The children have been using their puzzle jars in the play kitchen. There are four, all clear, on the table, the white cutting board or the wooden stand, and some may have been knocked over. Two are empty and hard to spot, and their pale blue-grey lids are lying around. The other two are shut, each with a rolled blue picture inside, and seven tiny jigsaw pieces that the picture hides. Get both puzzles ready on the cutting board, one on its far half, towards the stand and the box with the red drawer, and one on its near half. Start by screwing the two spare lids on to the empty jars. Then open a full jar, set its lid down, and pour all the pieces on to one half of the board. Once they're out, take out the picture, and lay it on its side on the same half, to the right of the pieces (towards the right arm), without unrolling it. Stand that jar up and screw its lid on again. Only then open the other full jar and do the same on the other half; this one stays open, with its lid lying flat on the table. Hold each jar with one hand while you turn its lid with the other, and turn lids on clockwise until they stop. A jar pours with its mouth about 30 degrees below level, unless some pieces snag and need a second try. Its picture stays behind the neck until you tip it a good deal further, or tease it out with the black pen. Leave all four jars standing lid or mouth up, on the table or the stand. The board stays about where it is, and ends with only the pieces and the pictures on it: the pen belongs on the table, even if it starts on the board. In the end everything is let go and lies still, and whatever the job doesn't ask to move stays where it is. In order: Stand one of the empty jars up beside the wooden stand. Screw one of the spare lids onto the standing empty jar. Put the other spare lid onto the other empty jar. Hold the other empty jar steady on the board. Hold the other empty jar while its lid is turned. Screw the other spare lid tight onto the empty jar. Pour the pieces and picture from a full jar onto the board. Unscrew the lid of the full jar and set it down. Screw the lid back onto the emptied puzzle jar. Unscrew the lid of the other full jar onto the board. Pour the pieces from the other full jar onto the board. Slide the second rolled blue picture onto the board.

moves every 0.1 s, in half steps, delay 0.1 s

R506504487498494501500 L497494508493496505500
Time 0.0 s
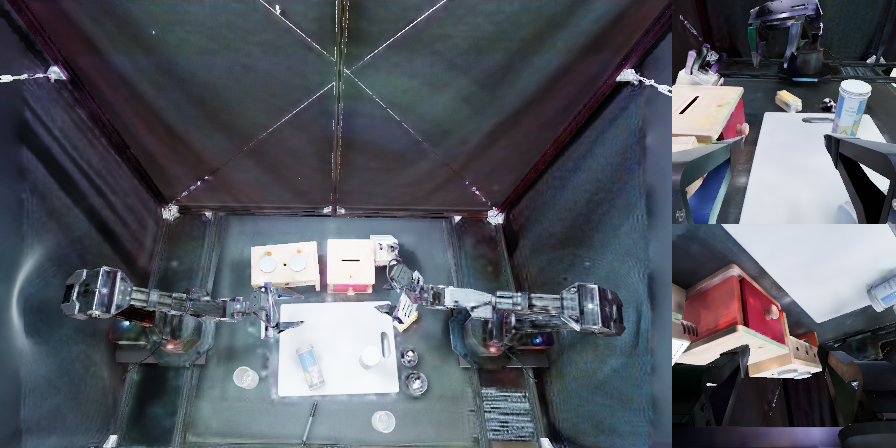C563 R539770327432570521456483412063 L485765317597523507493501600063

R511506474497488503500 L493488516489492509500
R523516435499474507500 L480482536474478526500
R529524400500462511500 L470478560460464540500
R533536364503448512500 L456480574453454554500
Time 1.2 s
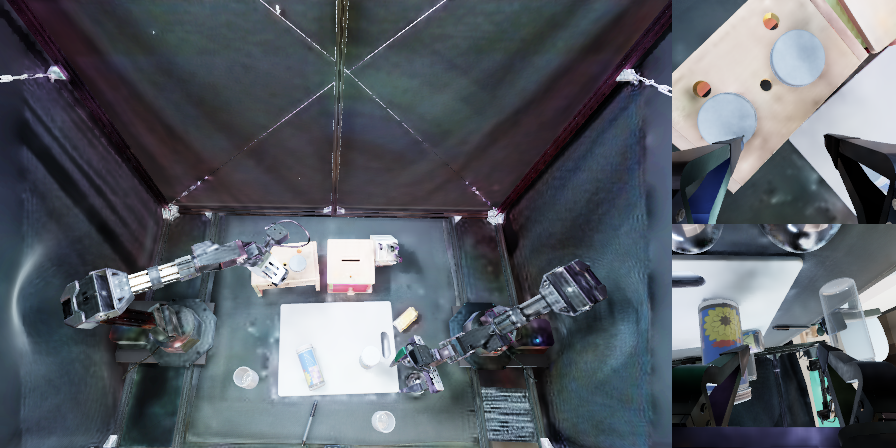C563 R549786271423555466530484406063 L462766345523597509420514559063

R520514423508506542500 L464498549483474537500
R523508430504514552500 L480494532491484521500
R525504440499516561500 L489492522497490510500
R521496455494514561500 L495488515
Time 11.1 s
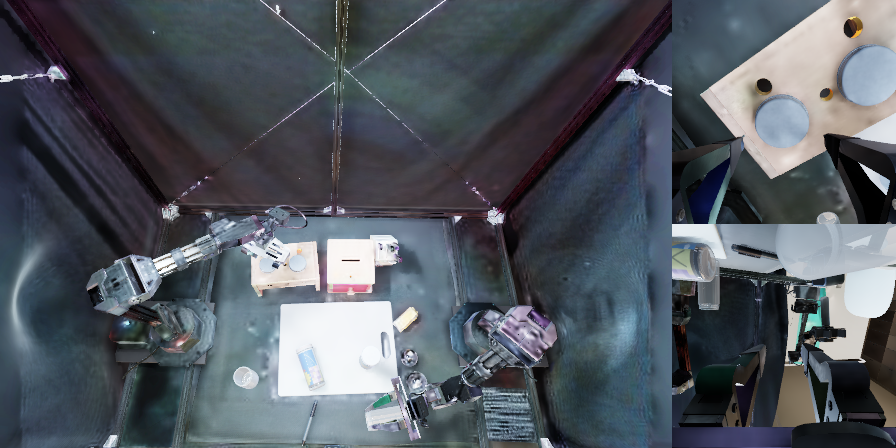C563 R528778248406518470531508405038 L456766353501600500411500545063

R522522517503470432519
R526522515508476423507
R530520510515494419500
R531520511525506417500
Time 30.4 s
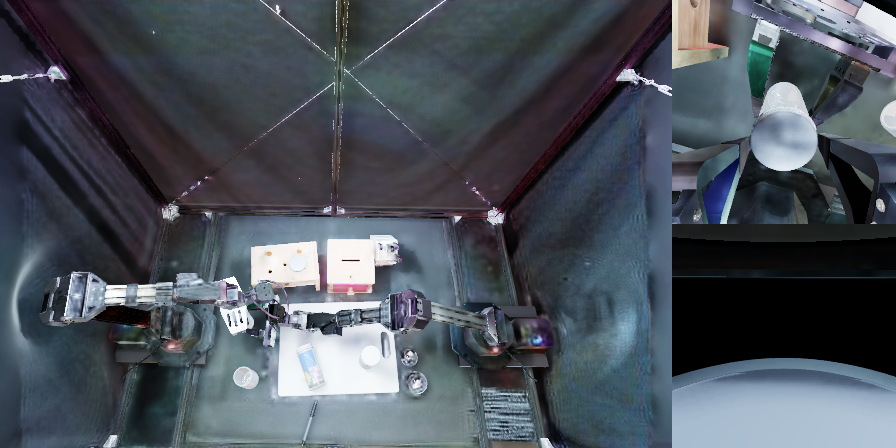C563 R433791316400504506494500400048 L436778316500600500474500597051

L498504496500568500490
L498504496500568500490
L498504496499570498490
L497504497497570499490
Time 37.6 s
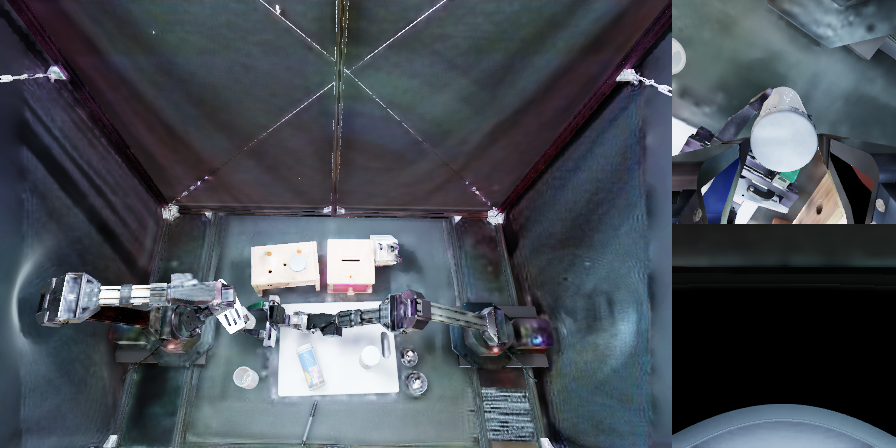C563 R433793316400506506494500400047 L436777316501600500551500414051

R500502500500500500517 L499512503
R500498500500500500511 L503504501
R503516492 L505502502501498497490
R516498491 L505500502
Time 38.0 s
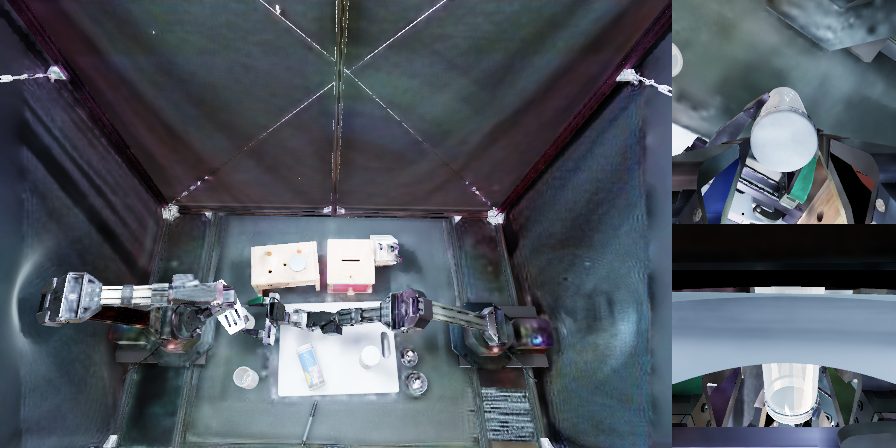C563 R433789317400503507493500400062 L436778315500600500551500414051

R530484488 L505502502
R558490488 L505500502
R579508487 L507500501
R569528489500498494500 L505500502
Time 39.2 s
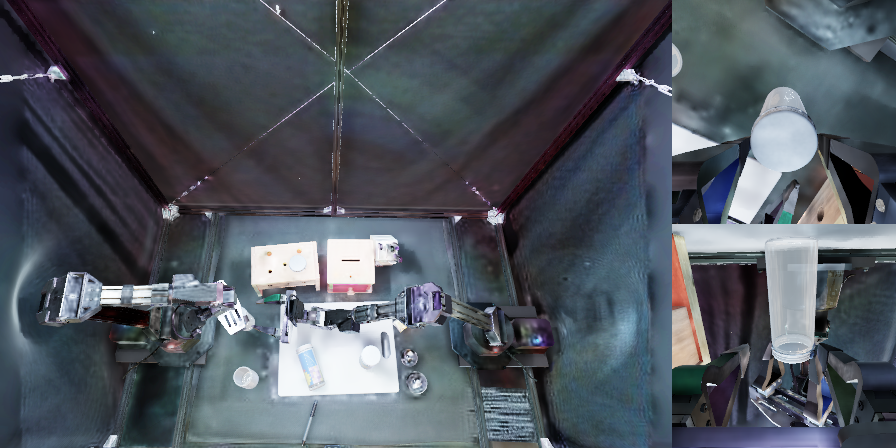C563 R447782317400502507493499400063 L436778315500600500551500414051

R504528488 L505500502
R503526490 L505500502
R502522488 L505502502
R501512493 L505502502
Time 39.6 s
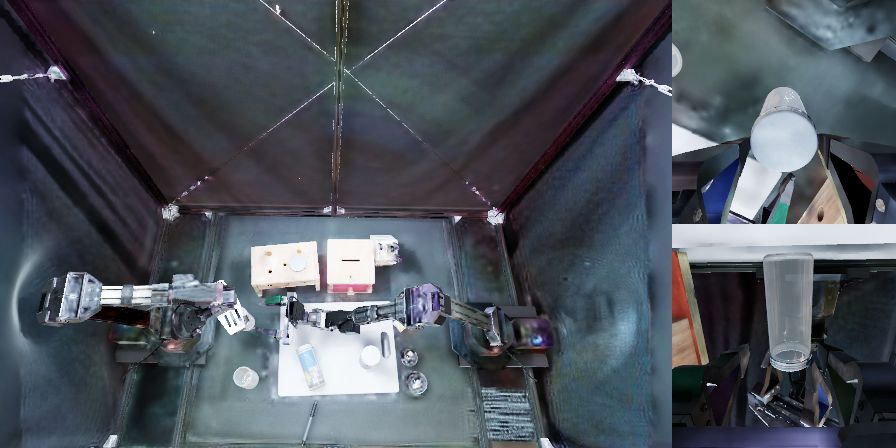C563 R447785316400504507493499400063 L436778315500600500551500414051

R502506499 L504502500
L505500502
L505500502
L507500501
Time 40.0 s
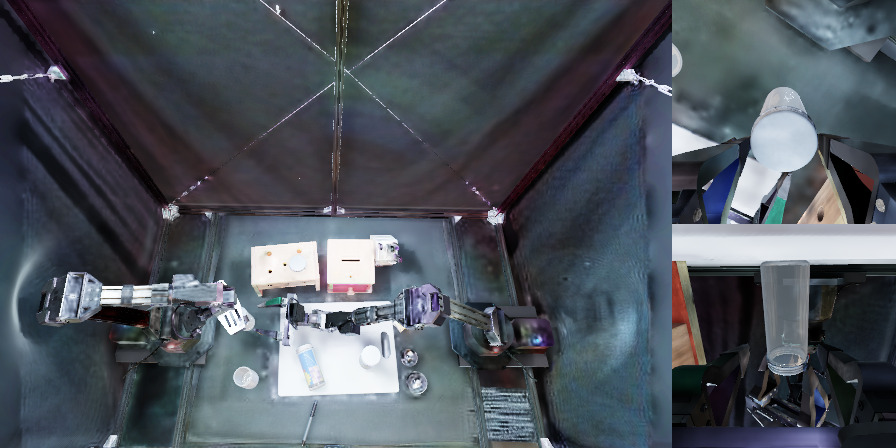C563 R447786316400505507493499400063 L436778315500600500551500414051

L507500501
L505500502500498496514
L505502502499498498512
L505500502499498498510
L510494503
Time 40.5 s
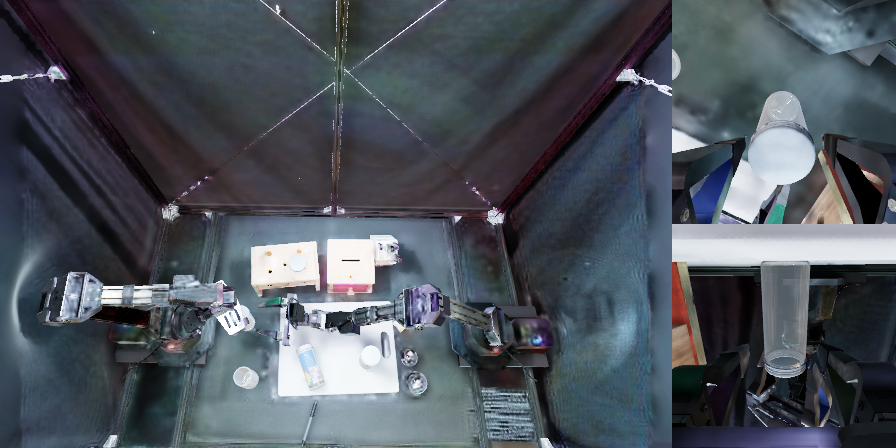C563 R447786316400505507493499400063 L435779315498600500551501414061

L510494503501498493500
L508494503
L505496502
L503492503
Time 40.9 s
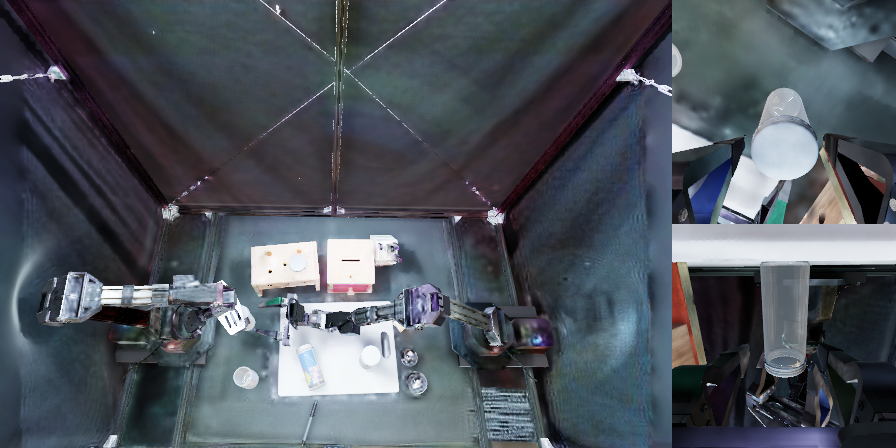C563 R447786316400505507493499400063 L436779315500600500551500414061

L505488502
R510492487498502494500 L507464501500500496500
R520482470498502490500 L507440501
R533462426495504483500 L505430502501496497500
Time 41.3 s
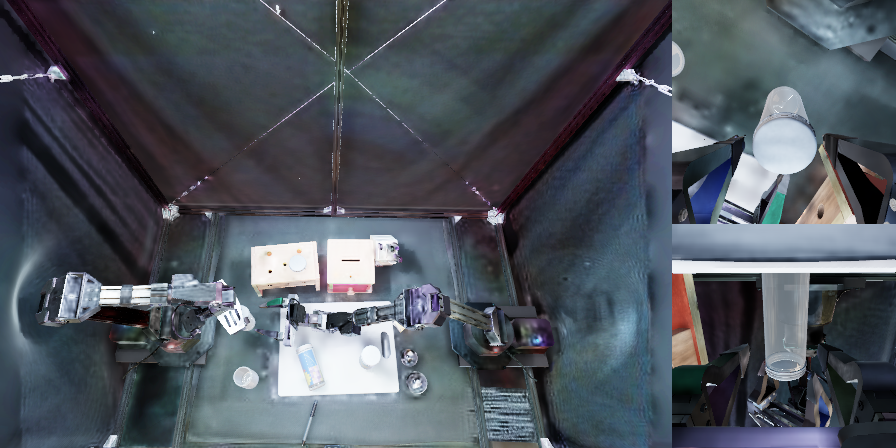C563 R449788315401508508492499400063 L436776315500600500551500414061

R542446390493504477500 L506430504499492498500
R545444355492506481500 L515446511500464500500
R545452339494508485500 L525458520501438502500
R524474350494518496500 L537472533501406502500
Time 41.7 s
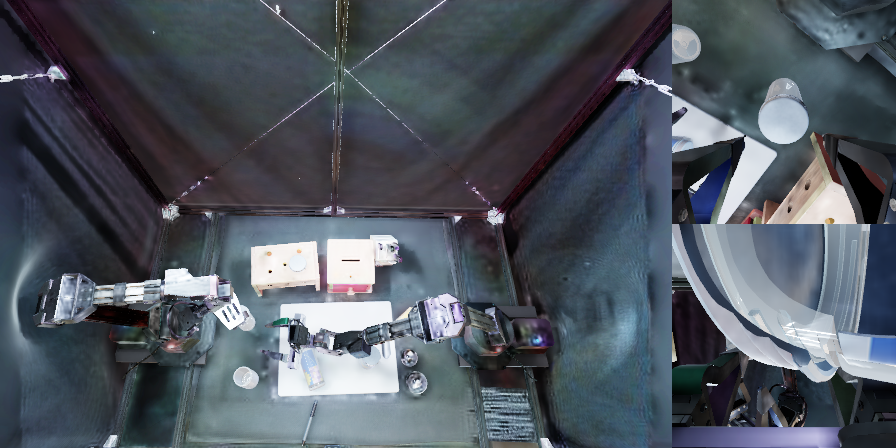C563 R455783296403521511488500401063 L437766316500600500562500422061

R504486365495528504500 L545478542500388500500
R480486402496534510500 L552486548502378499500
R468490431496534510500 L554488549501378497500
R471488466497524508500 L558492548501378497500
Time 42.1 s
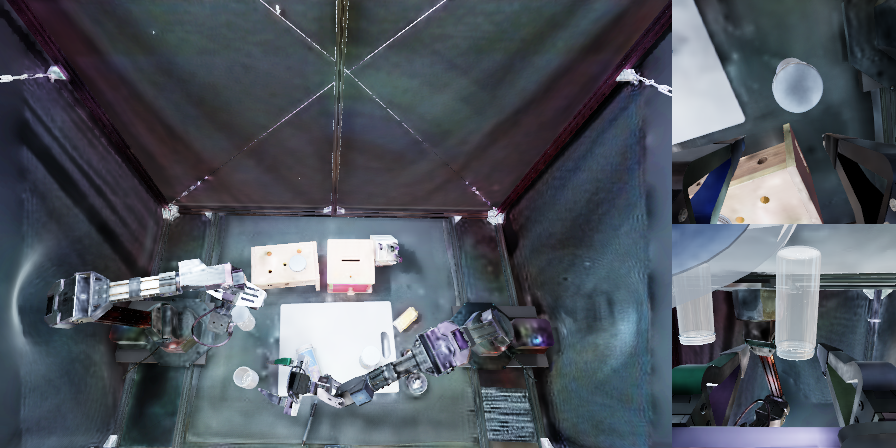C563 R456781273405520525474502403063 L444763323498600500598502482061

R481488490496514506500 L560494551503376497500
R487484501495506504500 L560498551503376497500
R492478501 L560498553503378497500
R492478501 L560496553503378497500
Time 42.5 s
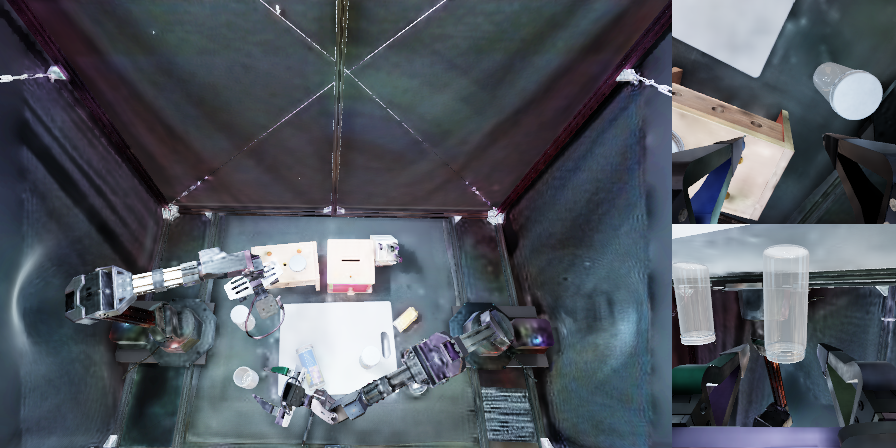C563 R454782271408519534466500406063 L453764331498600499582502558061

R493478499 L563496554503376497500
R493480499 L563496554505376496500
R492478497 L562496557505378496500
R492478497 L562496557505378496500
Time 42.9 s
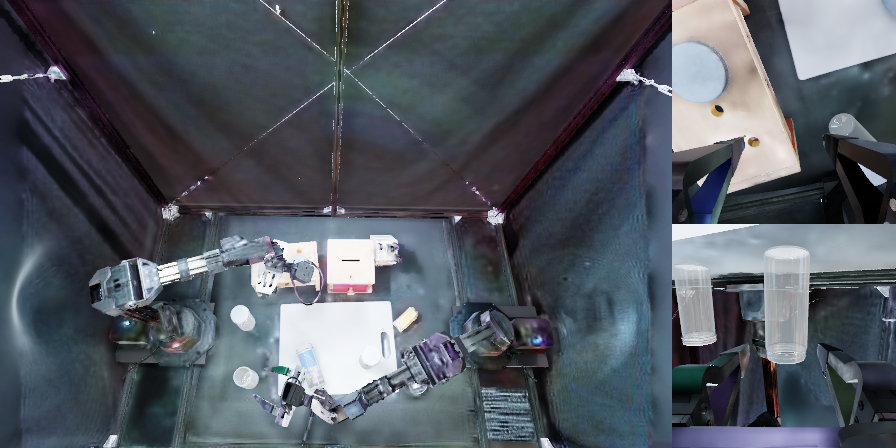C563 R454782271408519534465500406063 L463765340497600499515502599061

R491478499 L563494559505378496500
R493480499 L559492554505384496500
R496486500 L555490551507392495500
R496488502 L543488541506418493500
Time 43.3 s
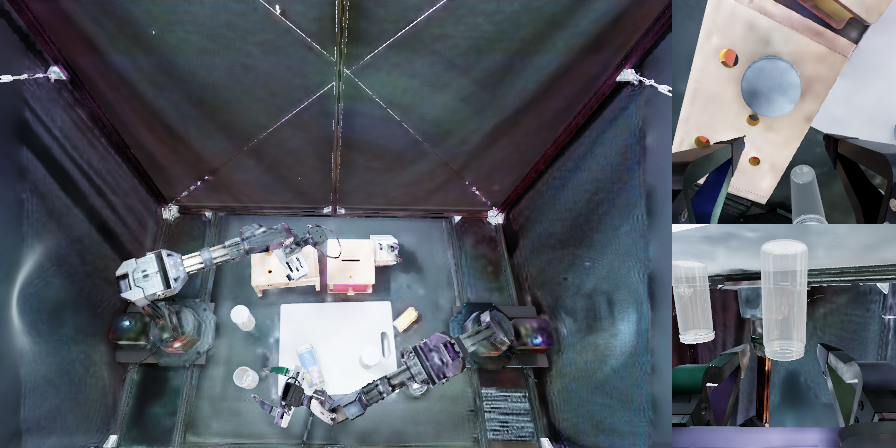C563 R454781271408518533466499406063 L473767349497600498442500581061

R497488499 L532488532504442494500
R498490501 L520484522504466494500
R500494500 L510480515504482494500
R500494500 L506478510504492494500
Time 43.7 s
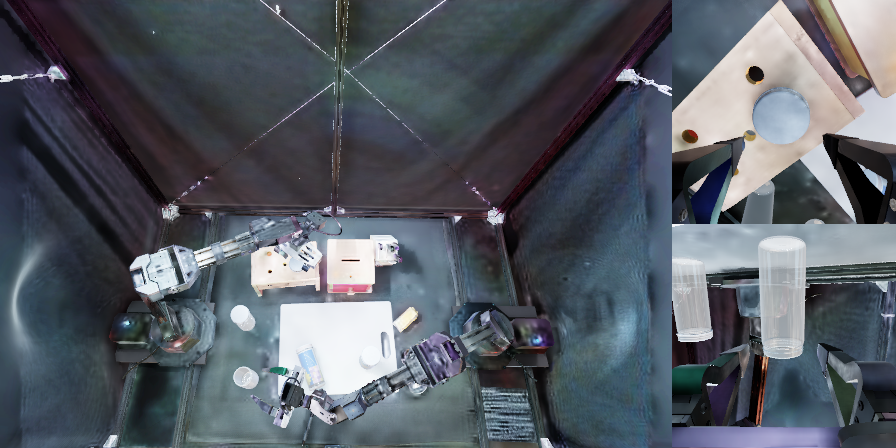C563 R453780270407518533466499406063 L477768353498600498418500557061

R501494502 L503482507504496494500
L506482509504498494500
L503484507502498495500
L503482507504498494500
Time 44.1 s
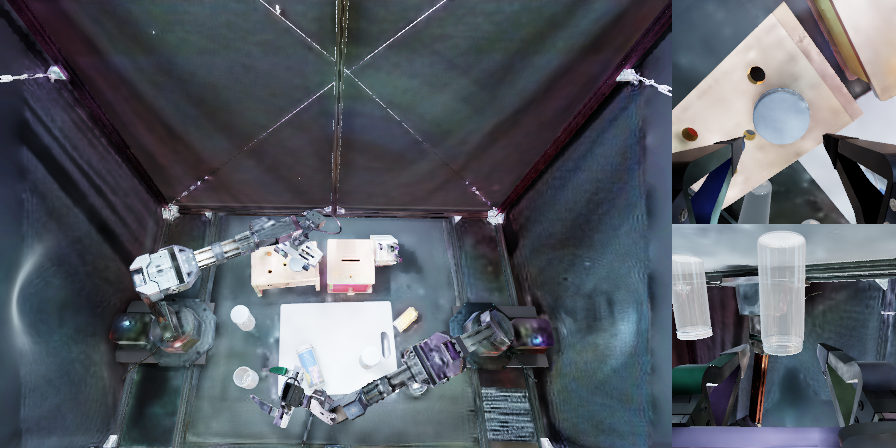C563 R453779270407518533466499406063 L477767353498600498417500556061

L503484507504498494500
L505484507504500494500
L502484506
L502486504
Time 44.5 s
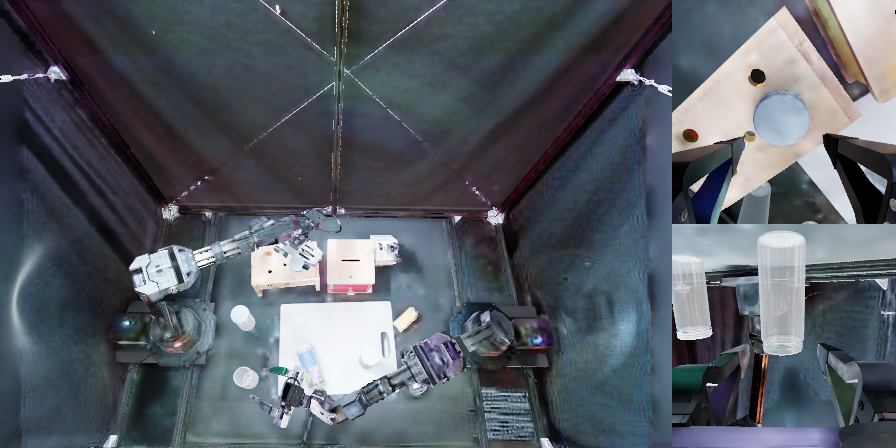C563 R453779270407518533466499406063 L478767353499600499417500555061

L502492504
L501496502
hold
hold
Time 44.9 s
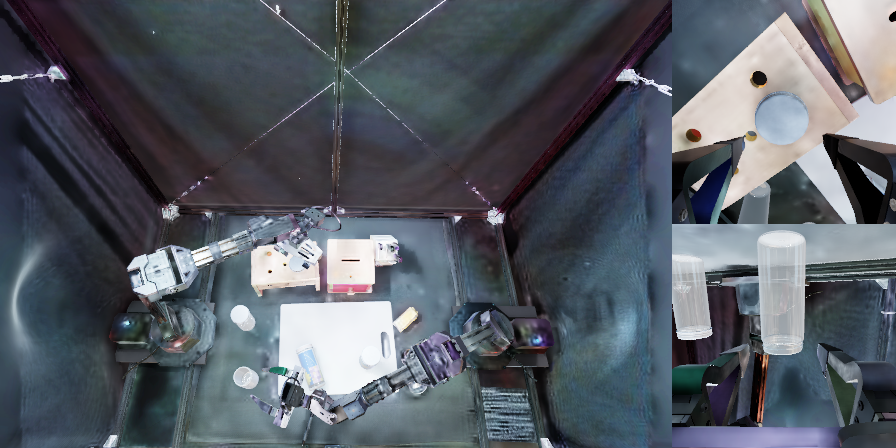C563 R453779270407518533466499406063 L478765354501600500417501555061

hold
L499520498499500503500
L497540499
L495550498
L492554497496500506500
L491550495497498508500
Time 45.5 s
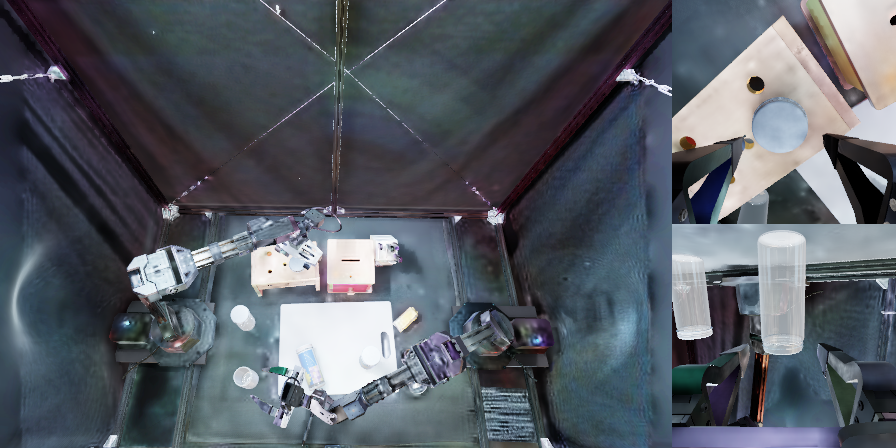C563 R453779270407518533466499406063 L479768354502600501417502555061

L492546497496500506500
L492538497496500506500
L492532497496500506500
L493522494
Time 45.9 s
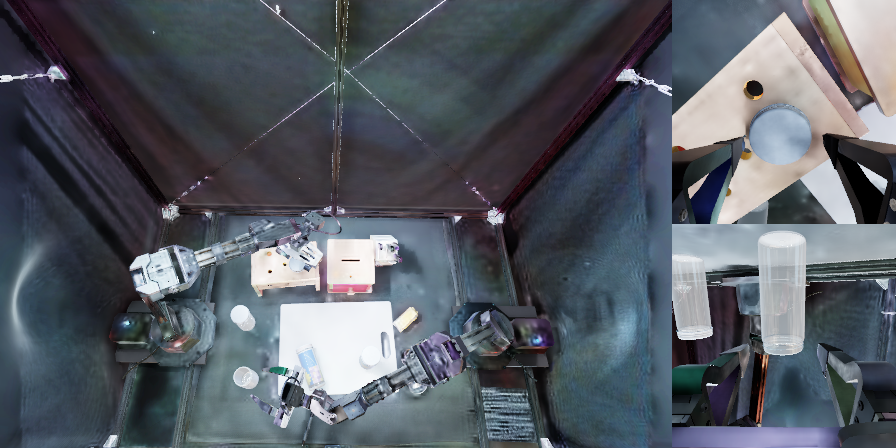C563 R453779270407518533466499406063 L479772354502600500416502555061

L496514495497500503500
L496514495499500503460
L494516496497500503460
L494514496497500503460
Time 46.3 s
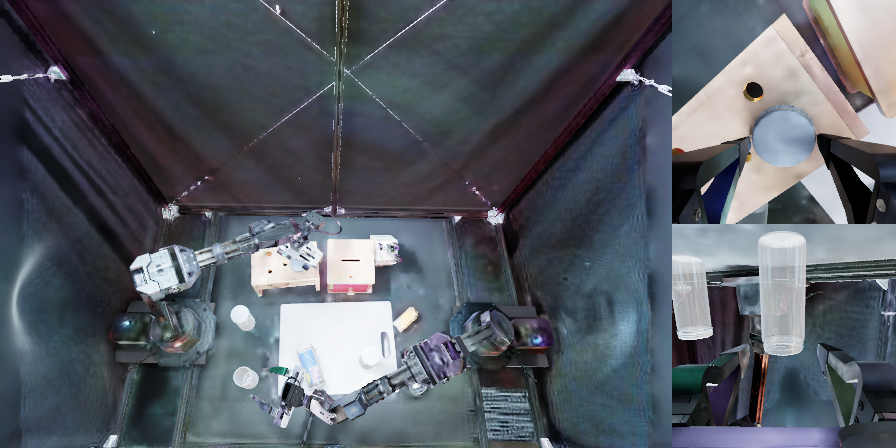C563 R453779270407518533466499406063 L479772355502600500416502555052

L493514494498500505460
L493514494498500505460
L493514494
L493514494
L496490495499500503490
L497466499
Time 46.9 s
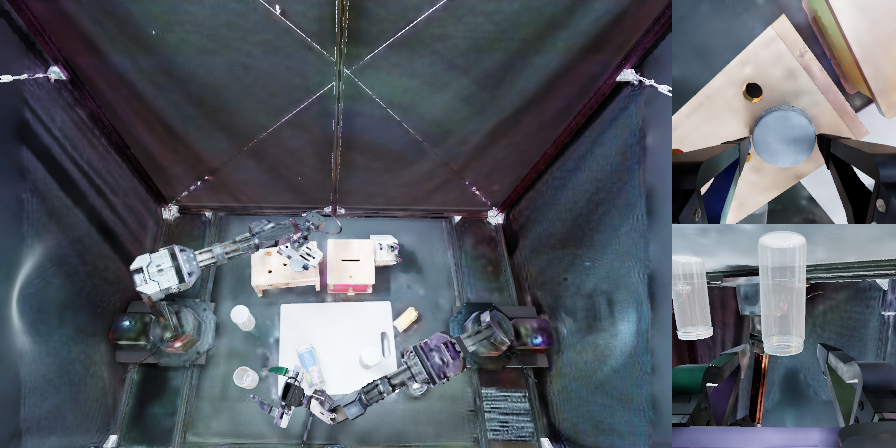C563 R453779271407518533466499406063 L479772355502600500416502555051

L495450489500498500490
L499436481502494495490
L483440442502484495490
L466448406503478497490
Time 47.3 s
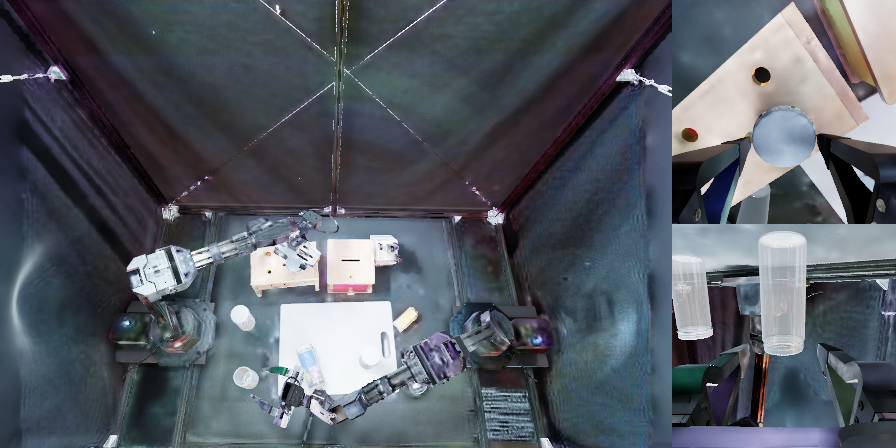C563 R453779271407518533466499406063 L476767352499600499414500551051

L450466371502472499490
L441478355502468499490
L439486350502466499490
L435494351502468499490
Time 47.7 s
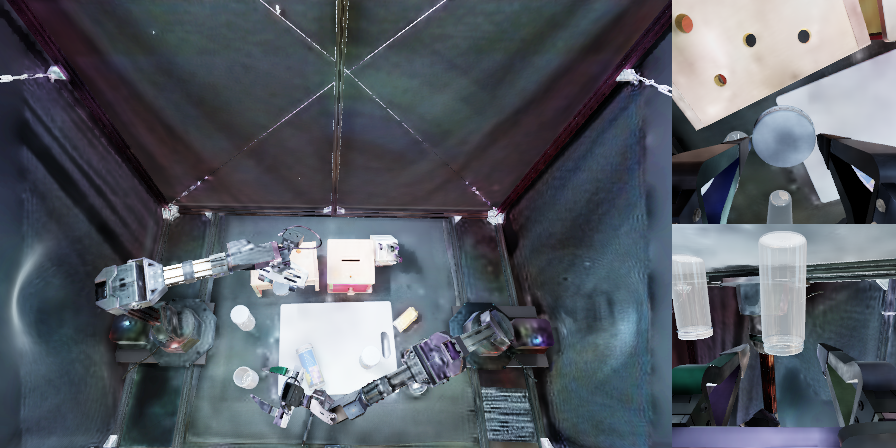C563 R453779271407518533466499406063 L467762330500600500405500532051

L436498353500468500490
L436502353499468498490
L436506353500468500490
L436510353500468500490
